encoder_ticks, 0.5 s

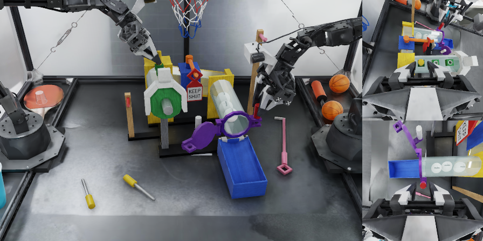R joints -6 -31 48 7 48 -18, 7 -186 162, -7 43 -90, 99 14 0, 37. L joints 30 -15 25 -30 49 31, 125 86 248, -7 -65 -76, -97 -14 21, 36. Camera -830 7 729, 81 1 -59, 1 -100 0
1977,1697,2594,2130,2590,1847,37,2385,1883,2327,1707,2607,2403,36

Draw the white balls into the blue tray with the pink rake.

1971,1650,2559,2122,2689,1832,38,2386,1825,2331,1733,2646,2371,36
